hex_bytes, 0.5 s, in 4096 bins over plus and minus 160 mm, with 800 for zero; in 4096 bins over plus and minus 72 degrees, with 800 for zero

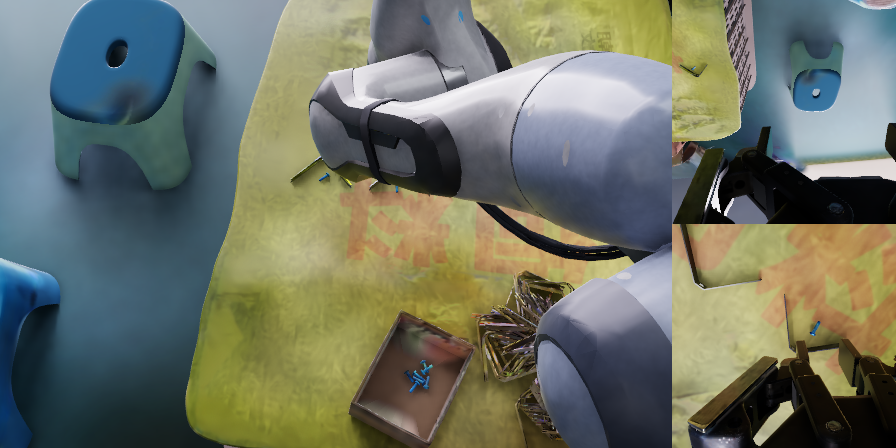R 75 905 510, 0 100 0, -83 -1 -55, 30. L -337 556 304, 4 88 48, -100 1 8, 88. Camera 950, 0 90 43, 100 0 0

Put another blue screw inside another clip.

DCCA857A882380AB7CA92800800800800800800000
